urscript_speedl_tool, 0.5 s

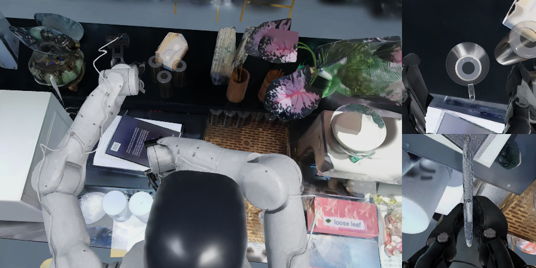R -96 1077 332, -9 99 5, 95 7 31, 9. L -232 932 702, -7 67 74, 100 0 9, 86. Camera 1276, 2 90 43, 100 -2 0

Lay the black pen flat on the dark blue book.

speedl(in_tool([0.136, 0.008, 0.013, 0.00, 0.00, 0.01]), a=5) # right
rq_move(255) # right
speedl(in_tool([0.000, 0.000, 0.000, 0.00, 0.00, 0.00]), a=5) # left
rq_move(71) # left
